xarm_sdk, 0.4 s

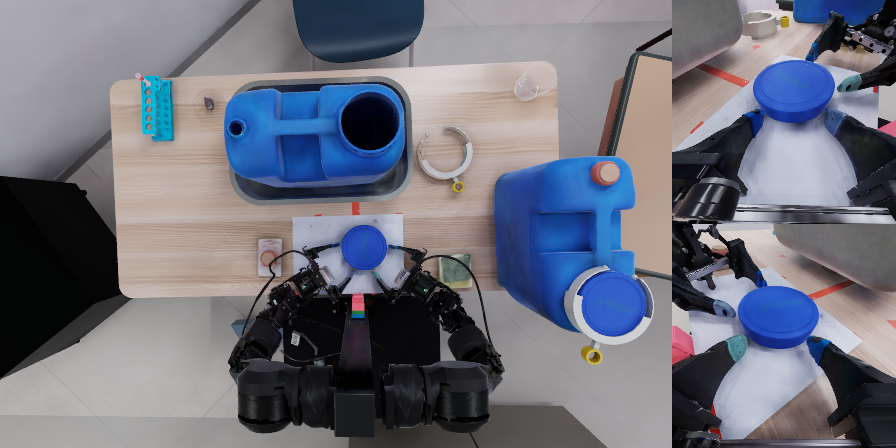R 178 -66 20, 53 78 -34, 84 -54 6, 75. L 183 31 18, 47 -82 -32, -88 -48 -4, 75. Camera 304 0 1214, -2 5 -100, -3 -100 -4
right.set_servo_cartesian([177.6, -66.2, 20.2, 170.5, -70.0, 65.9])
right.set_gripper_position(675)
left.set_servo_cartesian([182.9, 30.7, 18.2, -173.5, -71.3, -67.3])
left.set_gripper_position(679)

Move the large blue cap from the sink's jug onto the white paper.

right.set_servo_cartesian([171.1, -82.6, 26.3, 171.7, -69.8, 65.9])
right.set_gripper_position(847)
left.set_servo_cartesian([177.6, 44.1, 27.0, -174.7, -71.9, -67.9])
left.set_gripper_position(343)
